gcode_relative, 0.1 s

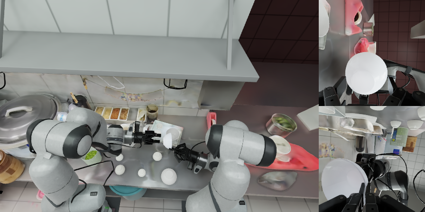R 331 -125 195, 30 95 4, -95 30 -11, 5. L 388 -51 216, 6 -99 -10, 0 -10 99, 76. Camera -130 -54 1144, 65 1 -76, 4 -100 2

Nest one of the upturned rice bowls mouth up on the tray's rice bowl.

T1 G91 G1 X7.7 Y-2.5 Z-3.4 A-3.6 B-0.5 C1.2 S0.3
T2 G91 G1 X0.0 Y11.6 Z-7.6 A3.5 B-0.3 C-1.1 S76.4
